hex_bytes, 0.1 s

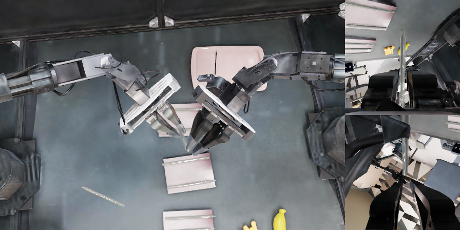R 33 673 158, -66 44 -61, 73 56 -39, 9. L 5 728 209, 66 60 -45, 73 -38 57, 7. Camera 937, -1 95 32, 100 1 0

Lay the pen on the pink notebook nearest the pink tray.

8017FE7C9800800800DA5800800800800800800FFF
